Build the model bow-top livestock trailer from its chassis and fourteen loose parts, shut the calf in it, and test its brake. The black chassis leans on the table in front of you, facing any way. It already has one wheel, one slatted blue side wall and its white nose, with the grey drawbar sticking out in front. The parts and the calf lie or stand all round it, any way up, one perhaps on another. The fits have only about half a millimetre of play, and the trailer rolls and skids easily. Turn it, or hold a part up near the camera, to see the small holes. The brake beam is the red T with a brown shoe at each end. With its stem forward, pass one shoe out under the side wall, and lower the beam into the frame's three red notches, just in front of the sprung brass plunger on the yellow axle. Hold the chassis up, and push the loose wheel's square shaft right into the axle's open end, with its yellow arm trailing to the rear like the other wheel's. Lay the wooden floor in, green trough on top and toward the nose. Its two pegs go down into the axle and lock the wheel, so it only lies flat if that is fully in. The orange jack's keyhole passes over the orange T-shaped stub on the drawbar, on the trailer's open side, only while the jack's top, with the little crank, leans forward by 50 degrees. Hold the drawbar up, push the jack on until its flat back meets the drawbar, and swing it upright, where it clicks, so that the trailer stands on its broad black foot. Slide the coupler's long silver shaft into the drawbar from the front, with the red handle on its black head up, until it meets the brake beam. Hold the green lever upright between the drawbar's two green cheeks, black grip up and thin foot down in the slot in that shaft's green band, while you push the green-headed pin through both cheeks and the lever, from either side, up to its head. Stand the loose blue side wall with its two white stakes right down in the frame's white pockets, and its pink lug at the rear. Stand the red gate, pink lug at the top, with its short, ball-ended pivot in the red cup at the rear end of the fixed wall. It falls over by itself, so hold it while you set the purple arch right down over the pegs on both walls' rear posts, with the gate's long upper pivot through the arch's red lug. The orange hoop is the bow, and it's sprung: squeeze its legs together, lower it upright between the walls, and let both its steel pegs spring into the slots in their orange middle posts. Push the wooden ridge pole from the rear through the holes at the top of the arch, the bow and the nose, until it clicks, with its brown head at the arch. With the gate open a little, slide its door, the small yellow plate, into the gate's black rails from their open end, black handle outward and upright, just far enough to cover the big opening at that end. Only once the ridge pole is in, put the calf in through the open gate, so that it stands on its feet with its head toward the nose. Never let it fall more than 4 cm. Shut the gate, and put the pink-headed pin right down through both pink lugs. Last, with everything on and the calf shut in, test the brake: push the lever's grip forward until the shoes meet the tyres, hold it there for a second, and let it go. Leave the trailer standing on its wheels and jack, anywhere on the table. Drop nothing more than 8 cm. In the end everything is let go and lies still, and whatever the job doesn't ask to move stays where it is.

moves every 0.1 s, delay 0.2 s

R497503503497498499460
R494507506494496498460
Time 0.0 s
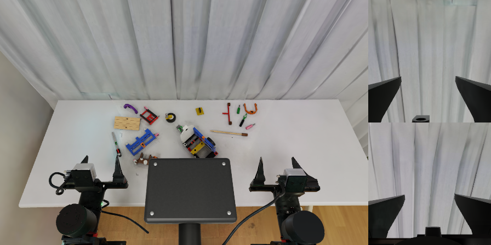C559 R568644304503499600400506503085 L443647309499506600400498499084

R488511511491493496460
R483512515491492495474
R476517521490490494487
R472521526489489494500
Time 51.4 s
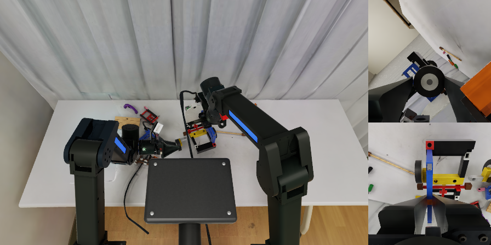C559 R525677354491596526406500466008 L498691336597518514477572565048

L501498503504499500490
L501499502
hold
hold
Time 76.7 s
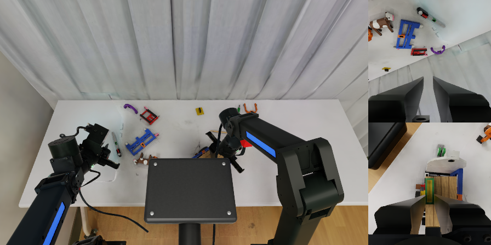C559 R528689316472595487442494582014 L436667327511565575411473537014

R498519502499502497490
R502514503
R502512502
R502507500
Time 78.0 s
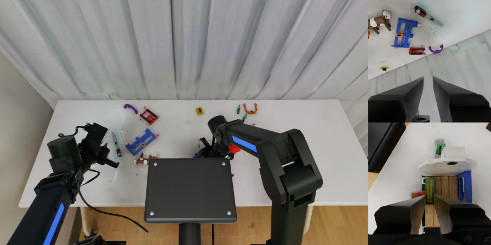C559 R524699316476596486447499585014 L435666327510565575411473536014

hold
R499501501
R498503501
R497504502
R496504503501499500490
R497502504
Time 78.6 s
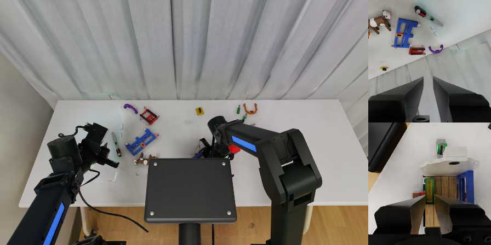C559 R524700316477596485447500585014 L435666327510565575411473536014

R498501503
R499502503
R499504502
R499505502
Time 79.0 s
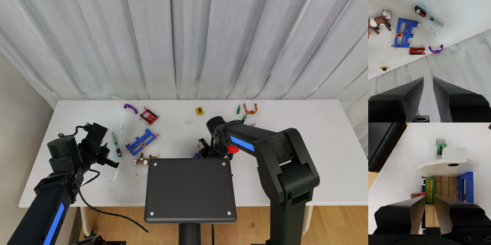C559 R524700316477596485446500584014 L435666327510565575411473536014

R499505502
R500505502
R500505501
R500505501
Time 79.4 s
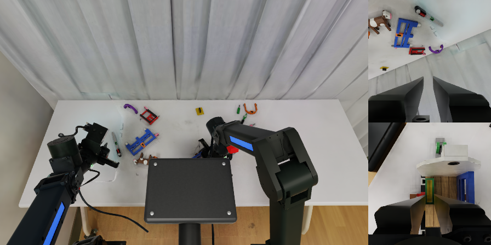C559 R524702316477596486446500584014 L435666327510565575411473536014

R500505502
R500504501
R500502501
hold
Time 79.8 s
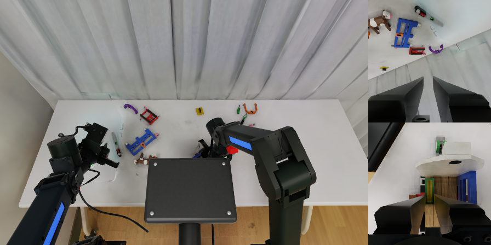C559 R523703317477596486446500584014 L435666327510565575411473536014

hold
R500502501
R500504501
R500505501
R501504501
R500503501
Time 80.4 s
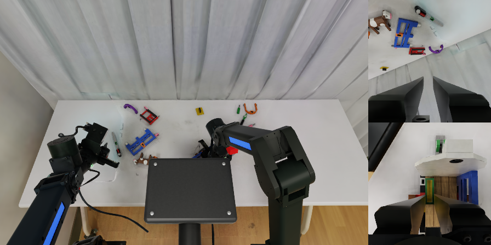C559 R524704317477596486446500584014 L435666327510565575411473536014

R500503500
R501502500
R501502500
R500503500
R500503500
R500502500
hold
R500502500
R500502500
R500502500
R500502500
R500502500
R500502500500500501515 L501500500499498497516
R500502500500500501515 L501501500498495493516
R500501500500500501512 L503503500496492489509
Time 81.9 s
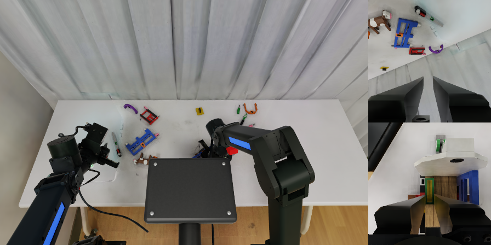C559 R524704317477596486446499584015 L435666327510565575410473535017

R499497500 L504504499495491486500
R501490502 L507507498493487480500
R503485502 L510508499491483474500
R507481502502501501500 L515511499488479469500
